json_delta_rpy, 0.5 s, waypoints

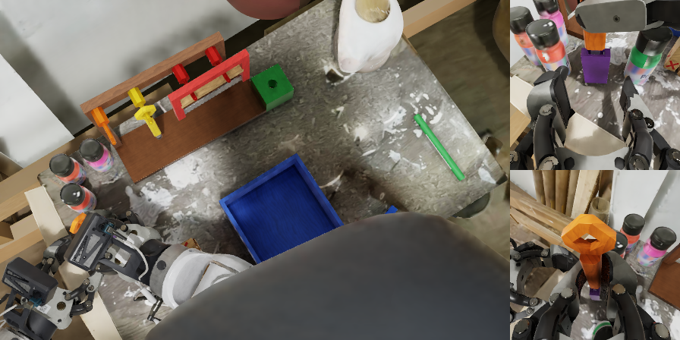R 378 188 112, 71 61 -34, 65 -76 -1, 15. L 352 212 51, 60 -75 -26, -78 -62 0, 53. Camera 181 7 1022, 19 -8 -98, -38 -92 0

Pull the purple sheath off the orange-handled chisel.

{"right": {"position": {"x": -0.1, "y": 0.2, "z": 0.1}, "grip": 0.00}, "left": {"position": {"x": 24.6, "y": -29.6, "z": -8.1}, "rotation": {"roll": 0.0, "pitch": 0.0, "yaw": 0.1}, "grip": 0.41}}
